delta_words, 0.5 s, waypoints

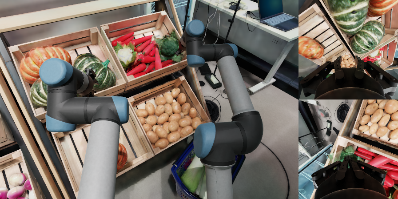R 186 583 947, -5 78 63, -69 43 -59, 1. L -227 524 552, 6 80 60, 8 -60 79, 49. Camera 1459, 0 73 69, 100 0 0

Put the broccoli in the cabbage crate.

R right 0 tipaway 0 close 1 L right 58 up 53 away 187 tipaway 10 cw 13 tipleft 6
